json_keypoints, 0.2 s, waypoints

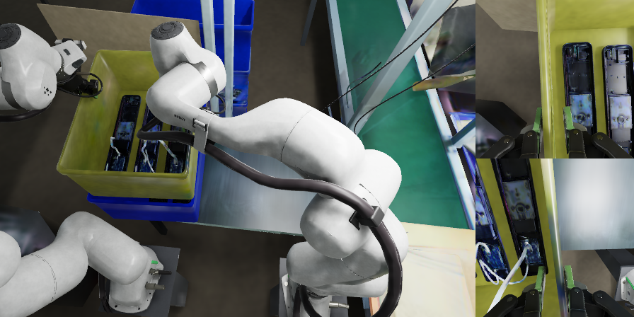R 362 129 411, -1 -1 -100, 1 -100 1, 22. L 461 477 406, 35 -1 -94, 5 -100 3, 23. Camera -134 -47 1148, 48 2 -88, 9 -100 2
{"right": {"points": [362.7, 130.6, 530.7, 361.5, 150.5, 410.5, 361.9, 108.3, 411.0]}, "left": {"points": [418.4, 477.5, 518.2, 461.7, 455.4, 406.4, 459.3, 497.8, 405.2]}}

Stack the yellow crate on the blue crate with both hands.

{"right": {"points": [356.2, 132.1, 536.5, 355.6, 139.7, 416.3, 356.1, 119.7, 416.7]}, "left": {"points": [418.0, 475.5, 519.6, 462.5, 465.3, 408.1, 461.9, 485.3, 407.8]}}
